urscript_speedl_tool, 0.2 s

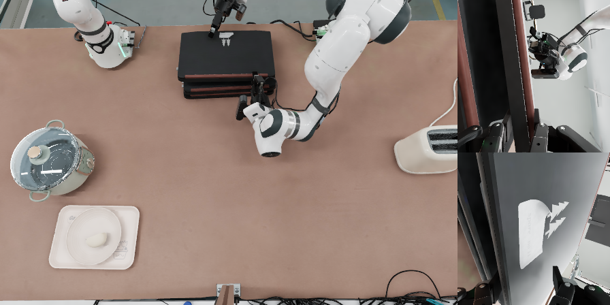R -98 958 884, -43 42 -80, 10 -86 -50, 63. L 88 939 664, -13 9 99, 13 -99 11, 30. Camera 1052, -2 94 34, 100 2 0

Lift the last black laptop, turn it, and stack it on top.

speedl(in_tool([-0.034, -0.025, -0.030, 0.01, 0.01, -0.02]), a=5) # right
rq_move(72) # right
speedl(in_tool([0.000, 0.001, 0.007, 0.00, 0.00, 0.00]), a=5) # left
rq_move(255) # left
